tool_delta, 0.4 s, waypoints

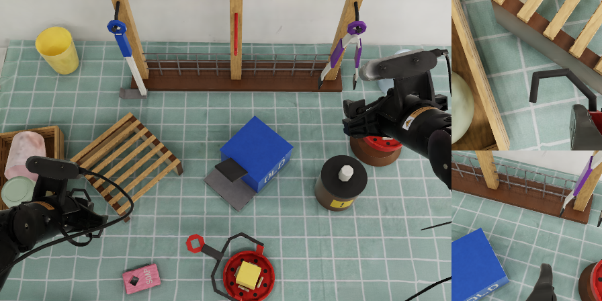R 207 608 355, -18 71 68, 96 -1 26, 64. L -261 782 249, 16 90 41, 97 -8 -21, 11. Camera 862, -2 91 41, 100 2 0

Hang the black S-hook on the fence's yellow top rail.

R500500500500500500501 L578534484475515443489
